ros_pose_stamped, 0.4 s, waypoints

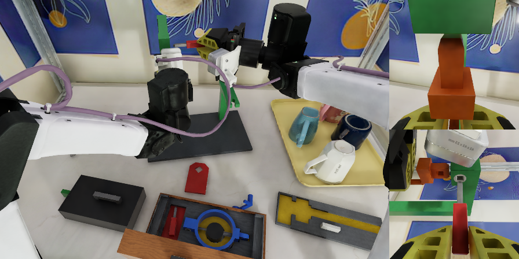R 448 6 343, 33 95 0, 1 0 100, 12. L 453 91 265, 97 22 -1, 22 -97 0, 8. Camera -81 -9 606, 70 4 -71, 5 -100 -1
right_pose: {position: {x: 0.4484, y: 0.0055, z: 0.3431}, orientation: {x: 0.119, y: 0.698, z: 0.696, w: 0.114}}
right_gripper: {position: 0.0124}
left_pose: {position: {x: 0.4534, y: 0.0909, z: 0.2648}, orientation: {x: -0.704, y: -0.081, z: -0.701, w: 0.078}}
left_gripper: {position: 0.0078}

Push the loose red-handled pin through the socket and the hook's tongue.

right_pose: {position: {x: 0.4484, y: 0.0055, z: 0.3431}, orientation: {x: 0.119, y: 0.699, z: 0.696, w: 0.115}}
right_gripper: {position: 0.0003}
left_pose: {position: {x: 0.4540, y: 0.0907, z: 0.2748}, orientation: {x: -0.705, y: -0.078, z: -0.701, w: 0.075}}
left_gripper: {position: 0.0000}
